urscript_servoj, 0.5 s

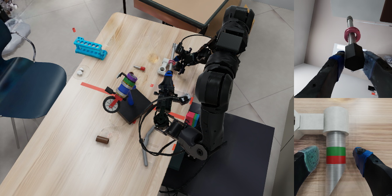R joints -2 48 -55 70 66 -20 17, 247 -263 18, 74 -5 -67, 0 -100 6, 43. L joints 9 -25 22 90 54 27 -63, 192 -9 260, 20 -94 28, 4 -28 -96, 21. Camera -20 739 1240, 21 -52 -83, -93 -38 0
servoj([-0.0329, 0.8452, -0.9519, 1.2288, 1.1442, -0.3509, 0.2920]) # right
rq_move(138) # right
servoj([0.1623, -0.4429, 0.3883, 1.5787, 0.9452, 0.4672, -1.1010]) # left
rq_move(198) # left

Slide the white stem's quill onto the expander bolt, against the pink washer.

servoj([-0.0294, 0.8330, -0.9494, 1.2073, 1.1419, -0.3367, 0.2975]) # right
rq_move(255) # right
rq_move(255) # left
